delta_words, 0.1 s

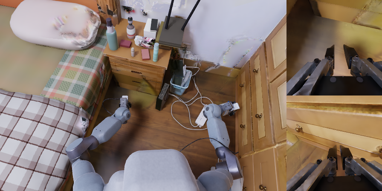R 695 1189 522, 83 49 27, 26 10 -96, 8. L -124 1297 627, 0 74 67, 100 0 1, 20. Camera 1448, 1 88 47, 100 -1 0

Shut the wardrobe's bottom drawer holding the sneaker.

done
